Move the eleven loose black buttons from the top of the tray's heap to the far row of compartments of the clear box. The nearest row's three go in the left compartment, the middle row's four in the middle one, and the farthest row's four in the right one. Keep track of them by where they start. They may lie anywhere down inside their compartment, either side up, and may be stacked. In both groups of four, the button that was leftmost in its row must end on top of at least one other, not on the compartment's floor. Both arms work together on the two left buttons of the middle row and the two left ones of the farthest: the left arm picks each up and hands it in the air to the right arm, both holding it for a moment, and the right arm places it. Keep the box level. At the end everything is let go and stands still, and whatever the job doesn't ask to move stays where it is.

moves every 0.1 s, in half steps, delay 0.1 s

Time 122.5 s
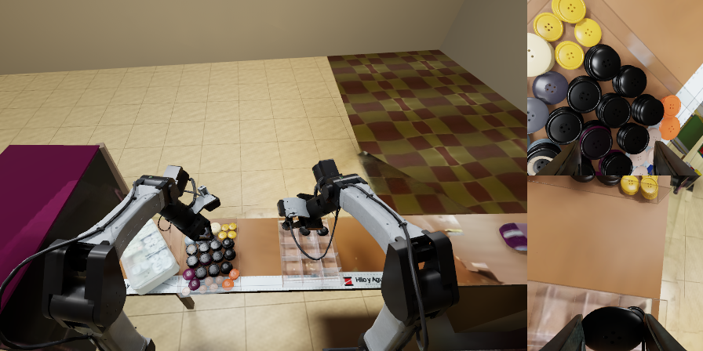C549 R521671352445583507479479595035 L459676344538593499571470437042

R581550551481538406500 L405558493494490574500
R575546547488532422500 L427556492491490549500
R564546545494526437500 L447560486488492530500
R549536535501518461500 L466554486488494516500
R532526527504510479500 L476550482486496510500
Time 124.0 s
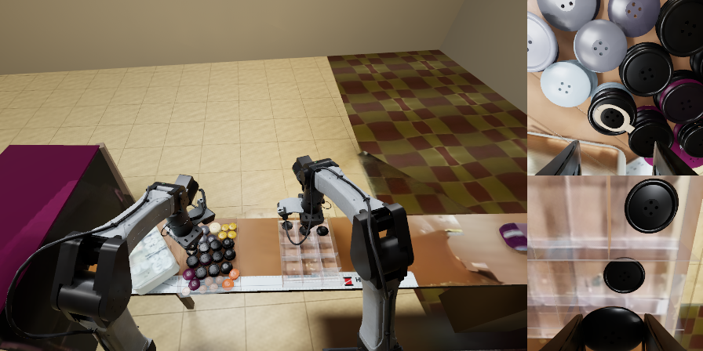C549 R536685359500600498492502600035 L445688342500600496579498439042

R501498506
R502498504
R501498503
R500498504
R499498502
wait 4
R496506507
R493516512
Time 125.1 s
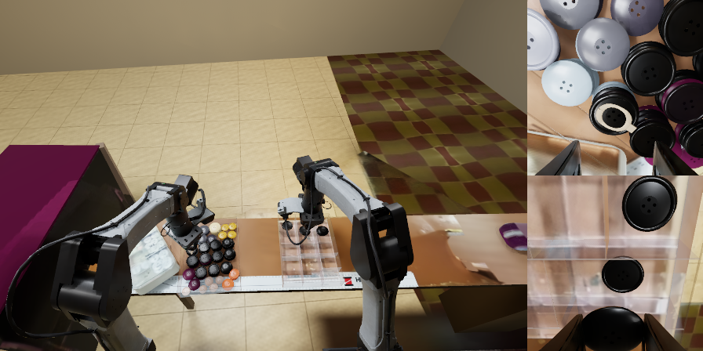C549 R536685360500600498493502600035 L444688342500600496579498439042

R494530510 L501514503
R497538505 L501526503
R499532494 L501526503
R502534485494500499500 L501524503
R504538482492500497500 L501520506
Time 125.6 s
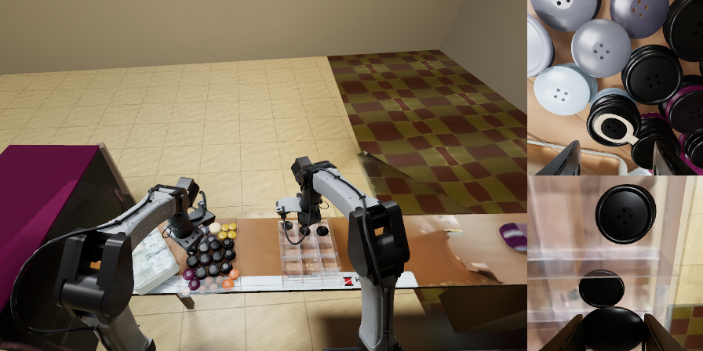C549 R535689363499600502493498600035 L444691343500600495579497439042

R504536482492500497500 L500520504
R504536482492500497500 L499518502
R504532482492500497500 L501516503
R504530482492500497500 L501516503
R504530482494500499500 L501516503
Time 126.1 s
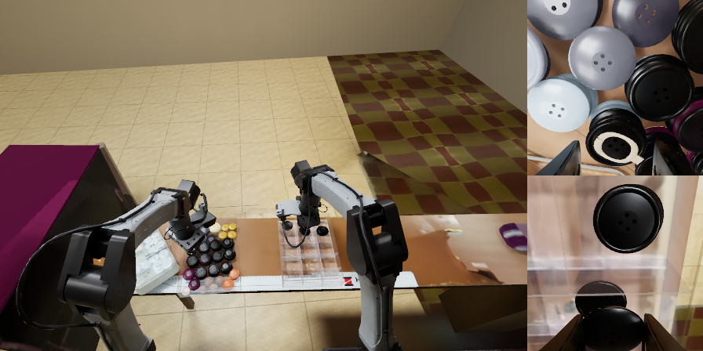C549 R535693363499600502493498600035 L444695343500600496579497439042

R504526482494500499500 L500514500
R504522482492500497500 L500510500
R503516483492500497500 L498508499
R503516483494500499500 L498508499
R503512483 L498508499
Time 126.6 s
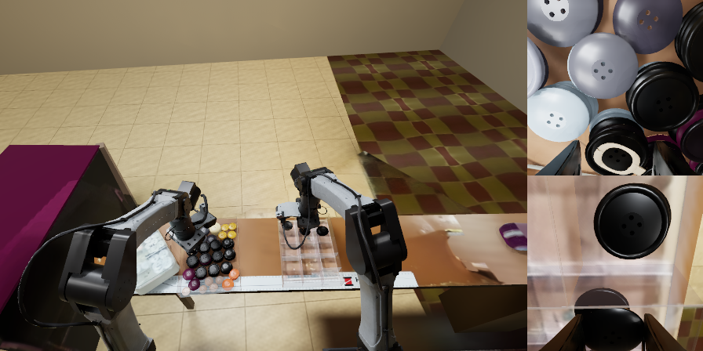C549 R535695363499600501493499600035 L445696344500600496579497439042

R503512483 L498506499
R503508488 L498506496
R501504494 L498504496
R500502496 L497502498
hold
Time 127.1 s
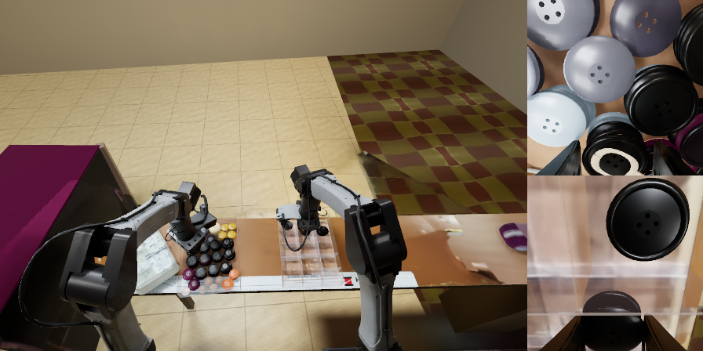C549 R536697362500600499493501600035 L445696344501600496579497439042

hold
hold
hold
R499498502500498500514 L498500499500500500490
R500498500500498500514 L498500499500500500490
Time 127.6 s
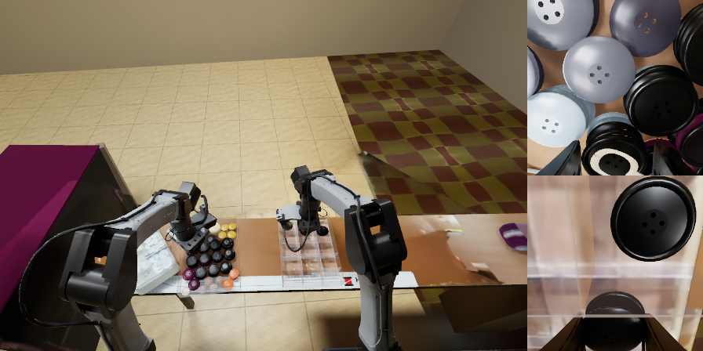C549 R536697361500600499493501600038 L445697343500600496579497439040

R499498502500500500508
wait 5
R498474503506500501500 L502488501504500498500
R498452503512500503500 L502478504507500497500
R498416503520498506500 L503448507517500496500
R499384502527498510500 L505418510526500493500
R487386494527492524500 L528404515528502475500
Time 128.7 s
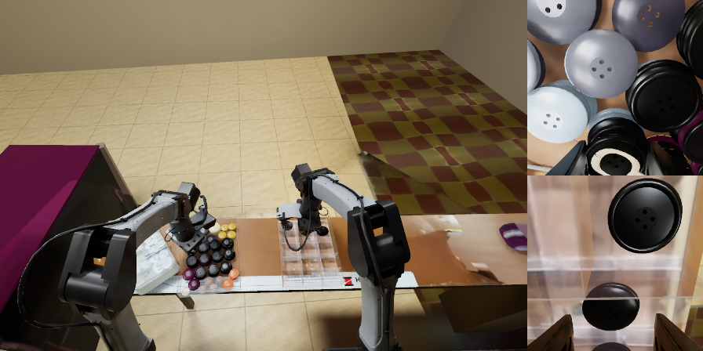C549 R536692362498600503493497600049 L444695343500600498580499439035

R477410488526486538500 L550410517522504457500
R461438476523472557500 L585422518513510430500
R446448469523462573500 L613418524511514410500
R436444460524454586500 L633404529514516398500
R424436455527448592500 L642396530514516391500
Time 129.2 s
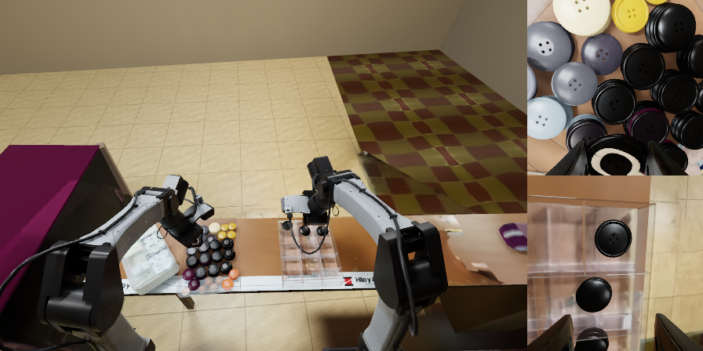C549 R532678361469593521489474596049 L453684345530595505577479440035

R420430450528446595500 L645392529515516386500
R417426448527444597500 L642390525512518383500
R419422445528444598500 L640396514505518383500
R423420442527444600500 L634404497495520384500
R427416435525444599511 L627408483485524389500
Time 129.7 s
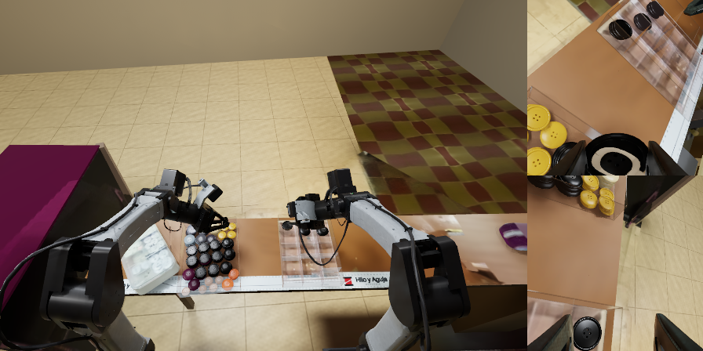C549 R519669358420555522485445583049 L476669355582556514547450428035

R430418430520444595511 L622412468474528394500
R434444428500450575505 L588440449456530420500
R439484424468456551500 L559474443436530448500
R452516437447466524500 L538496451435524471500
R470526458442480506500 L525510464435520490500
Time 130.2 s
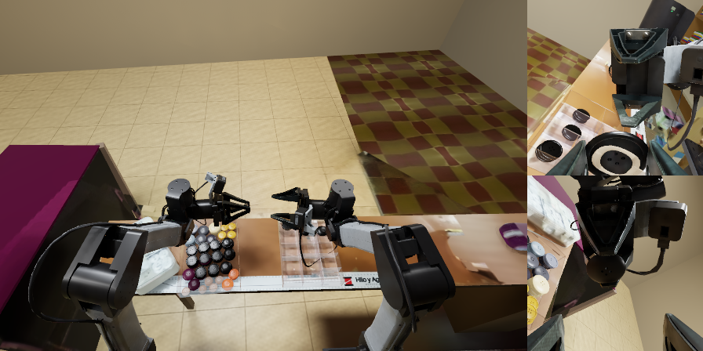C549 R506654353400500505502415553059 L492655357600503509509447416035

R487518475458490500500 L518506476457514497500
R492508483477494500500 L516496482481512497500
R495510485487494499500 L515496483491510499500
R495510485491494499500 L515500483493510500500
R495510485493494500500 L512498489497508501500
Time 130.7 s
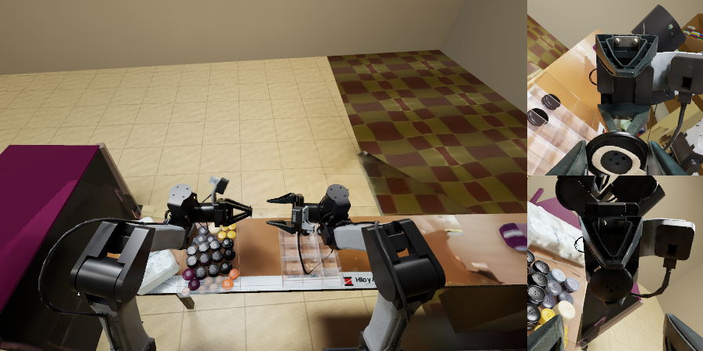C549 R504655351400499501501426568059 L494656354600500504503429430035

R497510486493496500500 L507496493
R497510489494496499500 L504496498
R497506493 L502494501
R498502496 L501494503
L501494503
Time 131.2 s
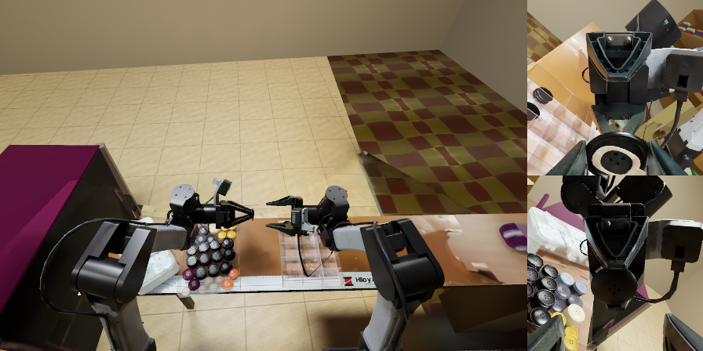C549 R504656349400500498499429571059 L495656353600501501501428431035

L501494503
L501494503
L501494503
L501494503
L501494503
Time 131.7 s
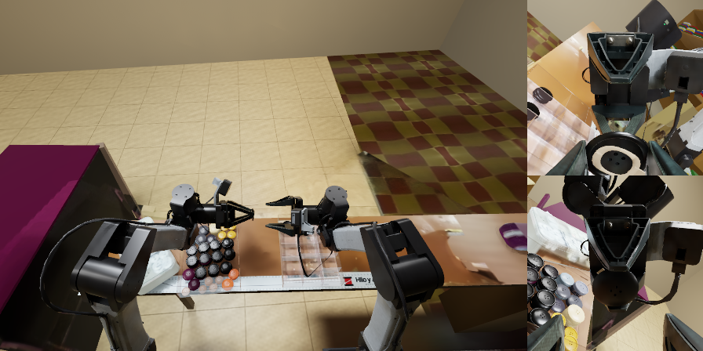C549 R504656349400500498499429570059 L495656353600501501501428431035

L499496502
hold
hold
hold
R485496502
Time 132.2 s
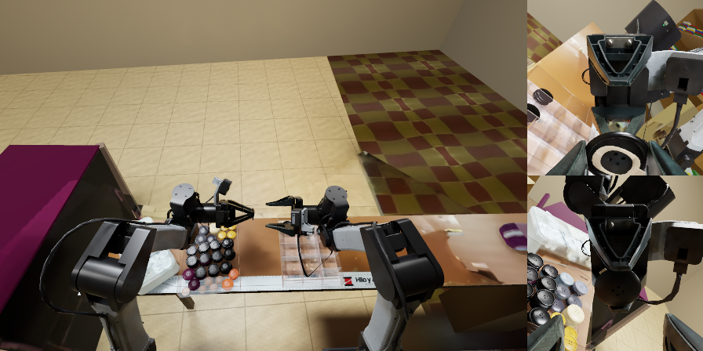C549 R504657349400500498499428570059 L495656353600501501501428430035

R470494502
R469494504
R471492512
R474490519502506501500
R475490522502506501500
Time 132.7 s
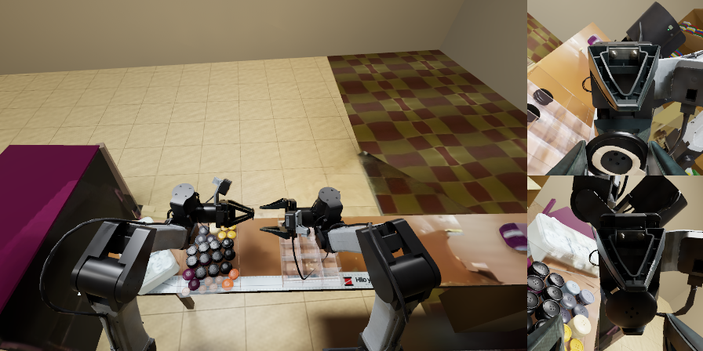C549 R499657346400500495496429571059 L495656353600501501501428430035

R476490523502506501500
R481492523502508501500
R479492522502506501500
R479492522502506501500
R482490522502506501500
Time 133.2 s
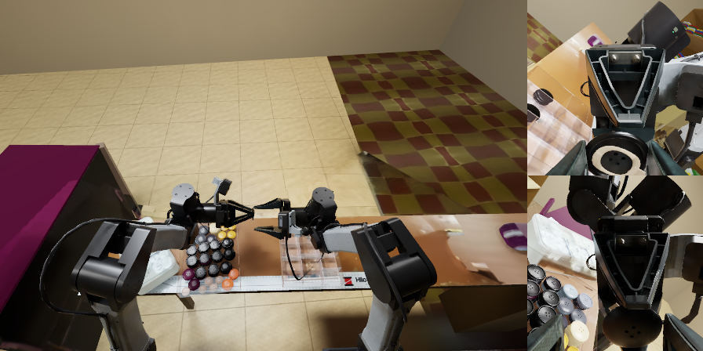C549 R495657346400500495497429570059 L495656353600501501501428430035

R489490521502506501500
R492490521502506501500
R494490520
R494490520
R496490518
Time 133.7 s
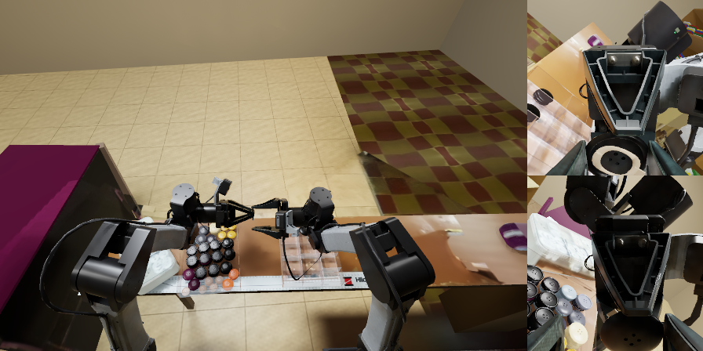C549 R494657347400500496497429571059 L495656353600501501501428430035

R496490518
R498494515
R498498511
R500500504
hold
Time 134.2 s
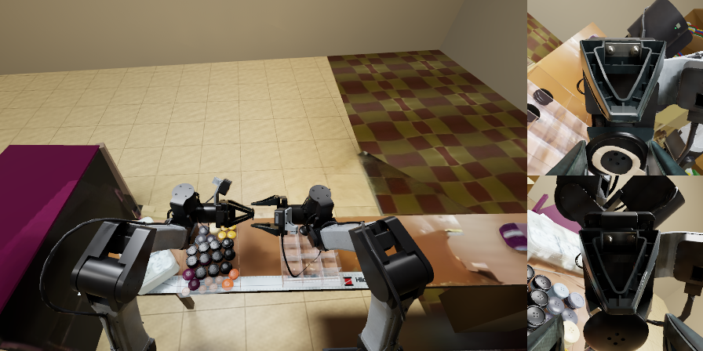C549 R493656349400500498499428570059 L495656353600501501501428430035

hold
hold
R500498500500500500473
R500498500500500500473
R500498500500500500487
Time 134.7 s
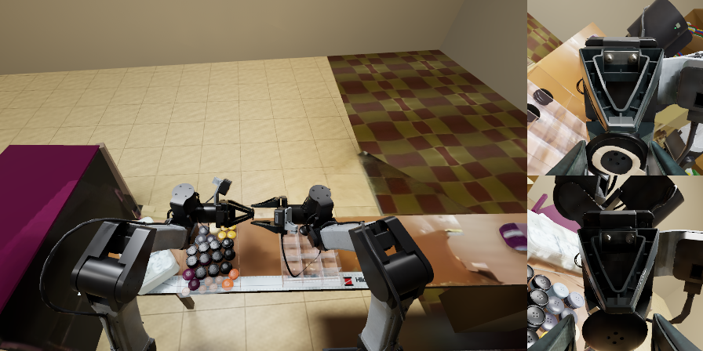C549 R493656349400500498499429570041 L495656353600501501501428430035

hold
hold
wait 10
L501500498500500500521
L500500500500500500521
L500500500500500500511
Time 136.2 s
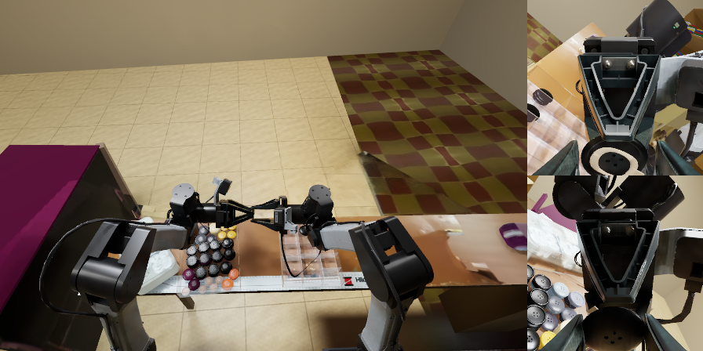C549 R493656349400500498499429570035 L495655353600501501501428430050

hold
L500504500
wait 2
L498504499
R501498498 L479504499500500500487
R503500499 L461504499500500500487
R526500500 L448512493498500511493
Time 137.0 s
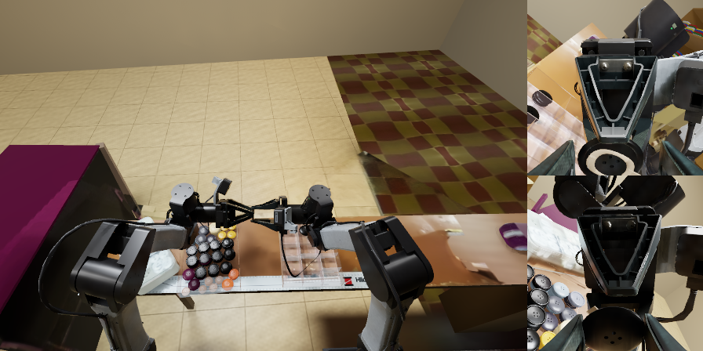C549 R493656349400500498499429570035 L494655353600500501501429430046

R547502501499500497500 L443518485494500520500
R570514506492508476500 L437514472517502544500
R587524508486516458500 L434506473546506562500
R593504518513518445500 L420522473556510584500
R593494540534516434500 L408546470551512603500
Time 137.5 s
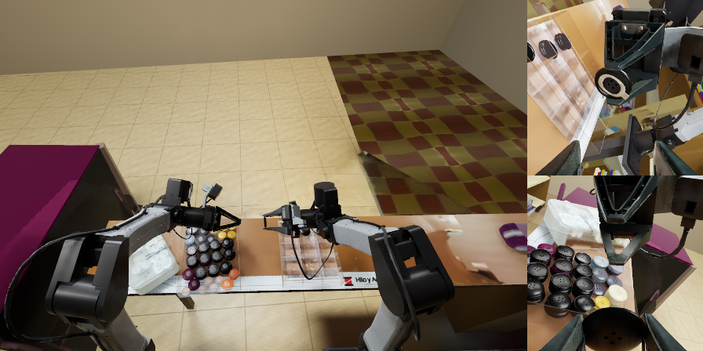C549 R504663348402520500492457590035 L484661347597524499521413456042

R596514551533516421500 L401558481551518610500
R600534556524518413500 L399570484532514610500
R605546554511520408500 L396576475511504611500
R614554552497524404500 L393574471501498612500
R619564551486530402500 L395570467496496611500
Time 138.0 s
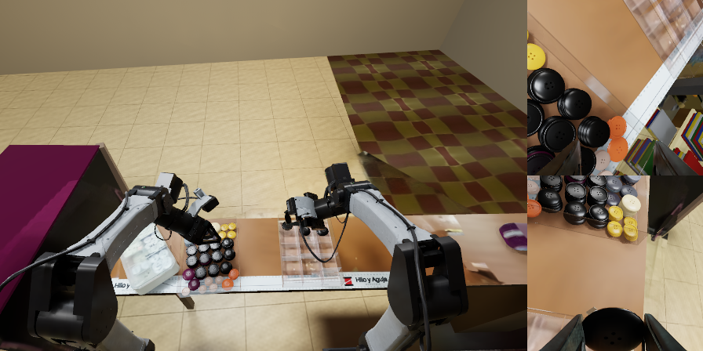C549 R520665352425565509481466592035 L467671339561579500564450442042

R623572549479532402500 L391568467492492611500
R624572543475534401500 L399564472492488592500
R625570538473536403500 L409562476491486575500
R609564533480530419500 L429558477491488549500
R592560527484524436500 L450552483491492530500
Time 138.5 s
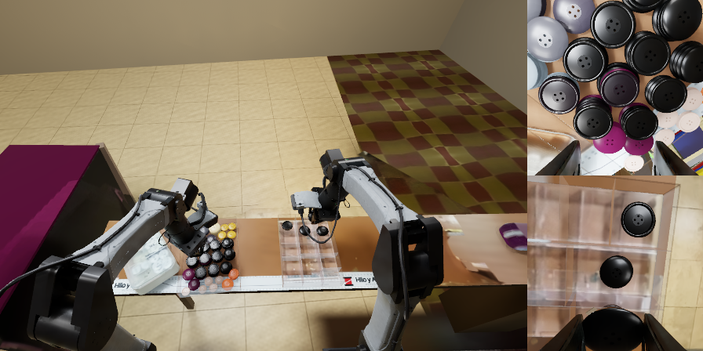C549 R541675359477597504486493599035 L451681335510600500581492442042

R568550516491516459500 L468542487492494516500
R546542510496508476500 L479536484491496511500
R530530505497504489500 L486532484490496508500
R521528497494502494500 L489528484490496505500
R516528489492500495500 L491526485488496504500
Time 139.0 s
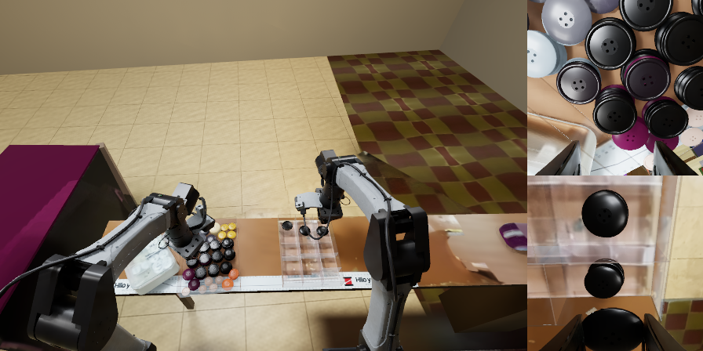C549 R549681363498600503492497600035 L447684335502600501582499443042

R515528491490500496500 L492526483488496504500
R515528491490500496500 L491526485489496503500
R514526490490502496500 L492522486491496504500
R514526490490502496500 L494514491493496503500
R511524490492500497500 L495506497
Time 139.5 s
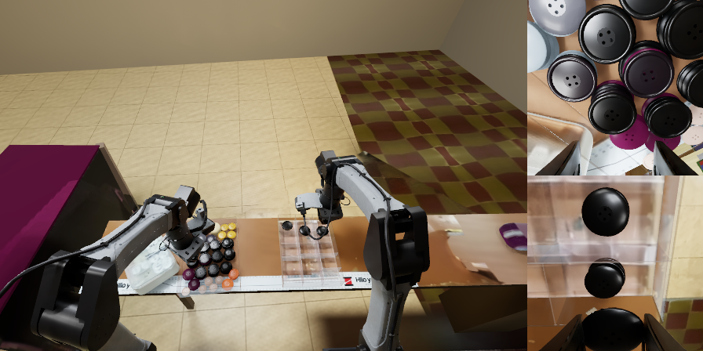C549 R549682363498600502493498600035 L447687333501600497583498444042

R509516494 L497504498
R505506496
hold
hold
hold
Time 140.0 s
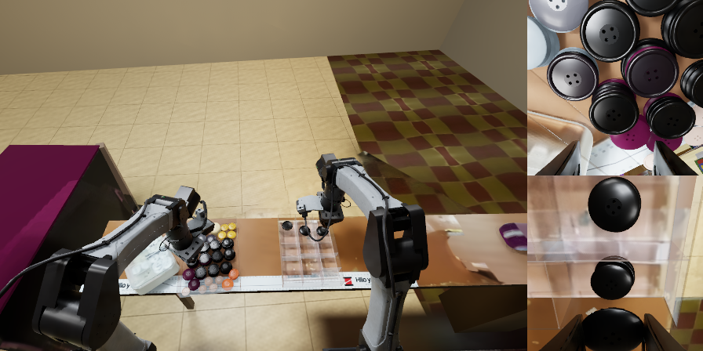C549 R551685361499600499493501600035 L446688333500600496583498445042

R499508497
R500518496
R500528496 L499514502
R499528497 L499526502
R498520499 L501524503
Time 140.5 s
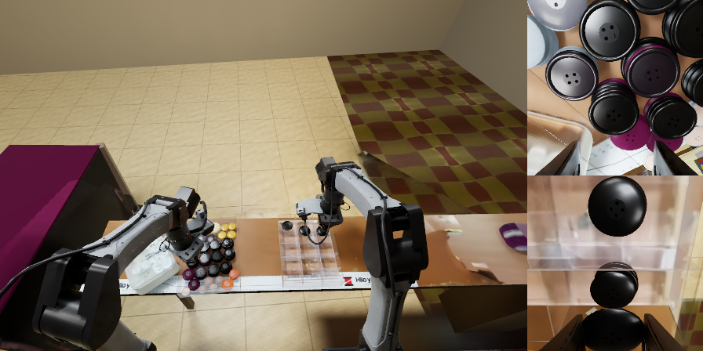C549 R551688361499600499493501600035 L446689333500600496583498445042

R499520497 L501520503
R498520499 L500518507
R499520497 L500518507
R498518499 L501518506
R498512499 L501512506
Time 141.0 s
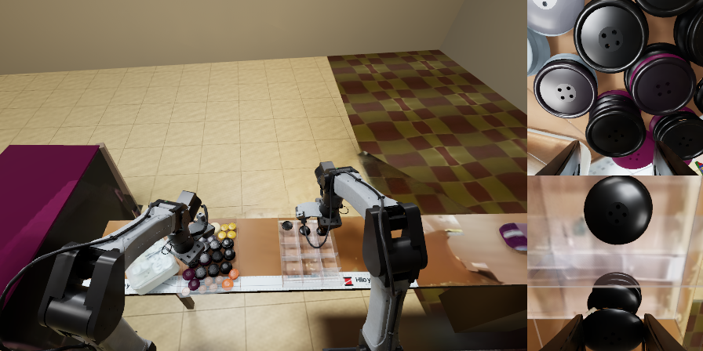C549 R551692361499600499493501600035 L446694333500600495584497445042

R498512499 L501512506
R498514499 L501514506
R500512500 L502512504
R498508499 L501508503
hold
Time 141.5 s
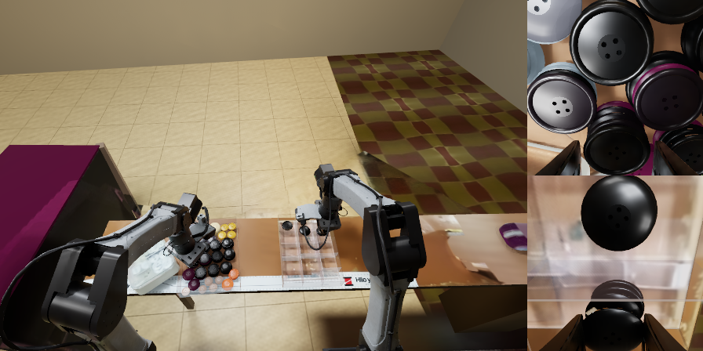C549 R551695361499600499493501600035 L446696333500600495584497445042

hold
hold
R500502500500502500514 L499502502501502498490
R500502500500502500514 L500502500501502498490
R500502500500502500508 L501500503503502499495
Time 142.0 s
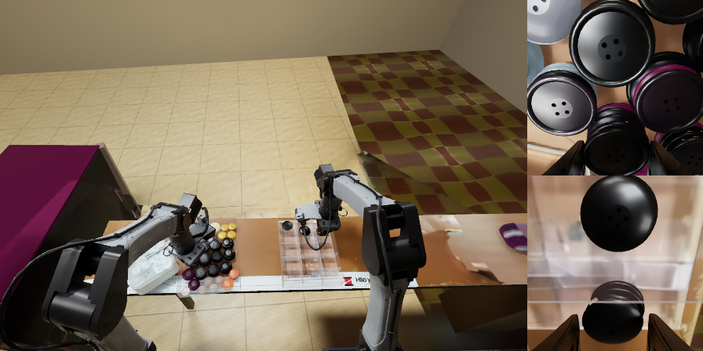C549 R551695361499600499493501600045 L446697333500600495584497445036

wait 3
L502498501500502500507
hold
R500476500504500500500 L502488504506502499500
R498456499511500502500 L502478504508502498500
R498422499518498504500 L505448508518500495500
R497388501528498508500 L505418510529500492500
R477384500532492525500 L526408519528502475500
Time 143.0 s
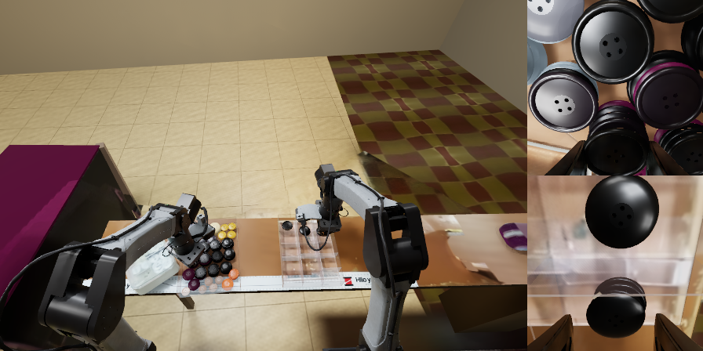C549 R551692361499600502493498600049 L446694334501600500583499445035

R459402493531484541500 L545418519521504459500
R432426481527470562500 L575430523511510434500
R411432477528460579500 L602422533509514414500
R394426469531452590500 L623408542512518399500
R385418468532450596500 L633404543511520391500
